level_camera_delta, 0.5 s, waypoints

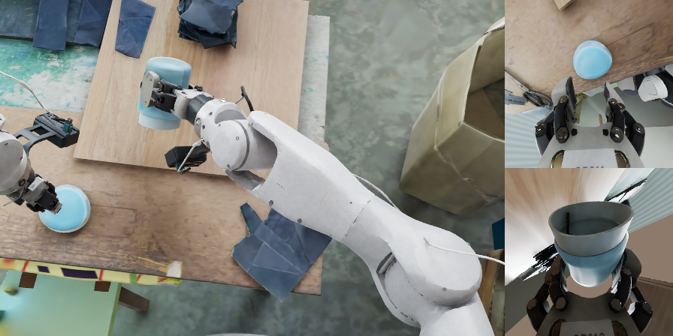R -157 827 455, -63 44 64, -73 -62 -28, 87. L -355 848 246, 0 100 0, 86 0 -52, 52. Camera 930, 0 94 34, 100 0 0

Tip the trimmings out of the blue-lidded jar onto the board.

R504492485518488483479 L500500500500499500499
